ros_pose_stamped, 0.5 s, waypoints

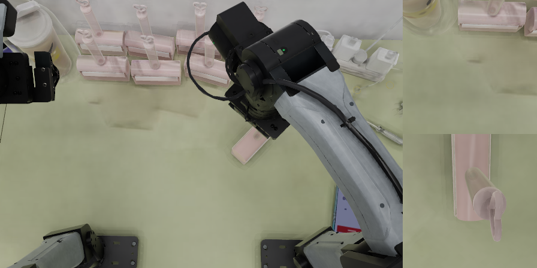R 244 -100 225, 10 -9 -99, -67 -74 0, 35. L 274 277 305, 47 0 -88, 2 -100 1, 98. Camera 46 -4 812, 26 1 -96, 2 -100 0
right_pose: {position: {x: 0.2437, y: -0.1000, z: 0.2254}, orientation: {x: 0.930, y: -0.360, z: 0.062, w: 0.025}}
right_gripper: {position: 0.0349}
left_pose: {position: {x: 0.2735, y: 0.2766, z: 0.3053}, orientation: {x: 0.970, y: 0.011, z: 0.243, w: 0.004}}
left_gripper: {position: 0.0982}

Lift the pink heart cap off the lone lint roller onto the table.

right_pose: {position: {x: 0.2479, y: -0.1258, z: 0.1857}, orientation: {x: 0.923, y: -0.379, z: 0.058, w: 0.030}}
right_gripper: {position: 0.0338}
